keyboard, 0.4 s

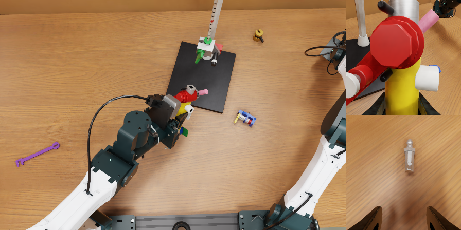R 563 878 522, 39 76 51, 79 1 -61, 44. L 22 726 252, 67 39 63, 73 -18 -66, 28. Camera 928, 0 95 32, 100 0 0

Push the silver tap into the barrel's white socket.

R> d6 f7 w1 e1 L> a1 f1 x28
